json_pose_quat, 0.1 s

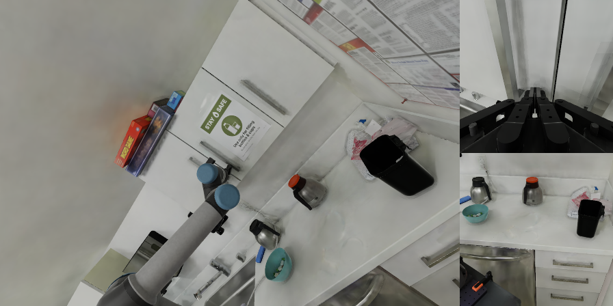R 601 168 546, 60 70 -37, 76 -65 0, 1. Camera 24 -656 687, 66 75 -8, 39 -43 -82
{"arm": {"position": [0.601, 0.168, 0.546], "rotation": [0.234, -0.754, -0.345, -0.508], "gripper": 0.001}}

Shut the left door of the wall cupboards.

{"arm": {"position": [0.596, 0.164, 0.549], "rotation": [0.235, -0.753, -0.345, -0.509], "gripper": 0.000}}
